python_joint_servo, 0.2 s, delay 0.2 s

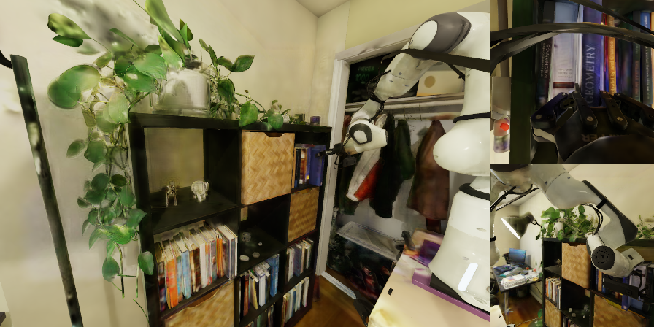R joints -39 10 3 -127 120 140 -143, 599 -319 -181, 93 1 -37, -2 100 -1, 30. Camera 66 683 -46, 77 -61 -19, -61 -79 2
arm.servo_j([-0.681, 0.174, 0.059, -2.220, 2.097, 2.452, -2.496])
arm.gripper.move(0.030)

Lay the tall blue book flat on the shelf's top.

arm.servo_j([-0.673, 0.130, 0.063, -2.231, 2.052, 2.496, -2.426])
arm.gripper.move(0.000)
